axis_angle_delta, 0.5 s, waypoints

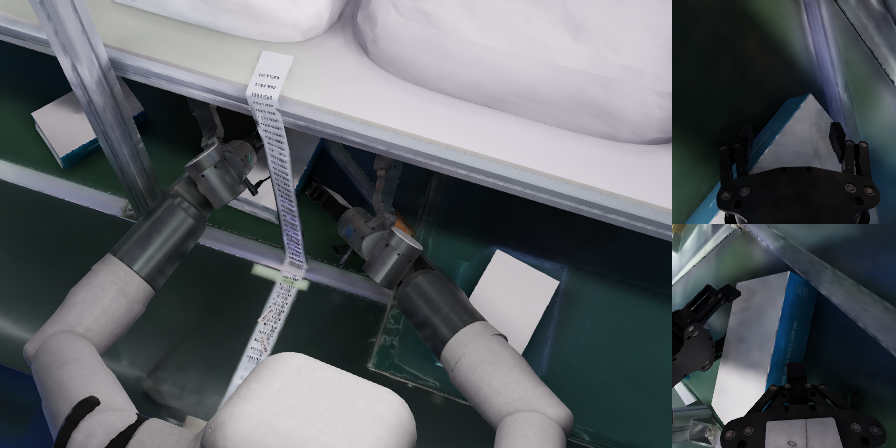R 551 228 15, 52 72 -45, 23 -63 -74, 0. L 594 349 33, 72 13 -68, 59 -64 49, 70. Camera -62 -63 1279, 40 16 -90, 38 -93 0

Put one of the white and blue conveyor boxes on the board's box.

right position: 0.4 1.4 -0.2; rotation: 0.79 0.10 -0.60 0.4
left position: -0.3 -0.2 0.3; rotation: 0.01 -0.32 0.95 1.2
